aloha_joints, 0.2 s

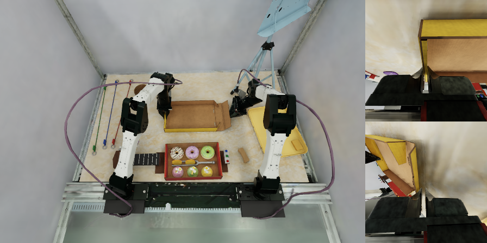R joints -2 128 91 -48 -41 -1, 404 -210 24, 9 66 -75, 1 -75 -66, 7. L joints -20 143 127 -80 2 -21, 398 144 29, -10 1 -99, 1 -100 -1, 9. Camera -162 0 960, 50 4 -87, 1 -100 -4
[-0.356, 2.492, 2.220, -1.391, 0.027, -0.368, 0.10, -0.043, 2.228, 1.580, -0.834, -0.716, -0.010, 0.08]

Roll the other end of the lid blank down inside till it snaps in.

[-0.359, 2.507, 2.236, -1.410, 0.019, -0.367, 0.00, -0.004, 2.211, 1.548, -0.781, -0.763, 0.061, 0.22]
